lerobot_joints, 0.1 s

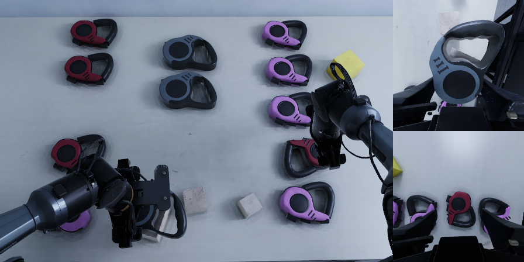R joints 12 101 -60 -17 57 105, 306 -303 92, 2 -26 -97, -100 -8 0, 99. L joints -47 82 -43 -7 51 43, 149 118 114, 1 -10 -100, -100 -9 0, 89. Camera 1 5 851, 40 -2 -92, 0 -100 2
{"right_j1.pos": 12.3, "right_j2.pos": 101.3, "right_j3.pos": -59.8, "right_j4.pos": -17.1, "right_j5.pos": 56.9, "right_j6.pos": 105.2, "right_grip.pos": 99, "left_j1.pos": -46.9, "left_j2.pos": 82.0, "left_j3.pos": -42.5, "left_j4.pos": -6.9, "left_j5.pos": 51.5, "left_j6.pos": 43.2, "left_grip.pos": 89}

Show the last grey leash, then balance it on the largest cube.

{"right_j1.pos": 12.3, "right_j2.pos": 101.3, "right_j3.pos": -59.8, "right_j4.pos": -17.1, "right_j5.pos": 56.9, "right_j6.pos": 105.2, "right_grip.pos": 100, "left_j1.pos": -47.0, "left_j2.pos": 83.1, "left_j3.pos": -41.6, "left_j4.pos": -7.0, "left_j5.pos": 50.7, "left_j6.pos": 43.5, "left_grip.pos": 49}
